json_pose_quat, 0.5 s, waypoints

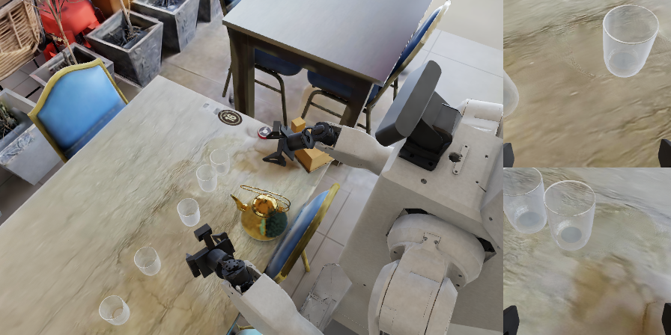R 515 -218 144, 79 30 -53, 39 -92 6, 89. L 496 200 147, 77 -24 -59, -34 -94 -7, 89. Camera 131 499 1236, 30 -47 -83, -85 -53 -1
{"right": {"position": [0.515, -0.218, 0.144], "rotation": [0.072, -0.855, -0.188, -0.478], "gripper": 0.089}, "left": {"position": [0.496, 0.200, 0.147], "rotation": [0.049, 0.875, -0.171, 0.451], "gripper": 0.089}}

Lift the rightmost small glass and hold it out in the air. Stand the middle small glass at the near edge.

{"right": {"position": [0.582, -0.204, 0.150], "rotation": [0.126, -0.842, -0.343, -0.397]}, "left": {"position": [0.557, 0.167, 0.158], "rotation": [0.083, 0.882, -0.306, 0.348]}}
